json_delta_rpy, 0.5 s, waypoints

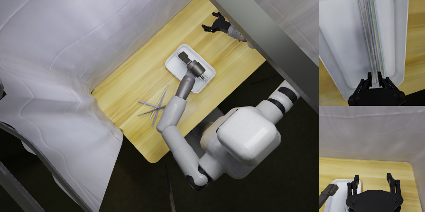R 471 -325 332, 81 8 -58, 12 -99 2, 72. L 332 -168 60, -2 -21 -98, -2 -98 21, 16. Camera 295 177 1457, 3 -3 -100, -68 -73 0

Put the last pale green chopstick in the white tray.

{"right": {"rotation": {"roll": 0.1, "pitch": 0.0, "yaw": 0.0}}, "left": {"position": {"x": -3.0, "y": 60.2, "z": 26.2}, "rotation": {"roll": 1.5, "pitch": 0.0, "yaw": -20.9}, "grip": 0.23}}
